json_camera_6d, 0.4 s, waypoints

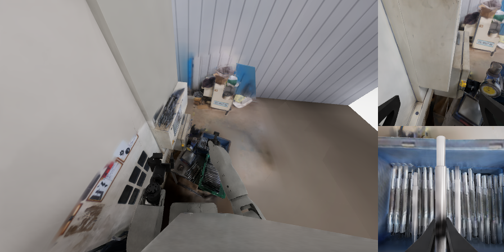R 209 159 929, 18 16 97, 93 30 -22, 11. L -148 169 622, 0 -55 84, 100 0 -1, 89. Base. Camera 995, 1 -60 -80
{"right": {"position": [0.209, 0.159, 0.929], "rotation": [0.327, -0.941, 0.090, 0.928, 0.302, -0.220], "gripper": 0.011}, "left": {"position": [-0.148, 0.169, 0.622], "rotation": [-0.003, -0.836, -0.549, 1.000, 0.000, -0.005], "gripper": 0.089}, "base": [0.000, 0.000, 0.000]}

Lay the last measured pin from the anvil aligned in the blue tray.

{"right": {"position": [0.208, 0.188, 0.961], "rotation": [0.352, -0.908, 0.228, 0.926, 0.302, -0.225], "gripper": 0.000}, "left": {"position": [-0.148, 0.169, 0.622], "rotation": [-0.003, -0.837, -0.548, 1.000, 0.000, -0.006], "gripper": 0.089}, "base": [0.000, 0.000, 0.000]}
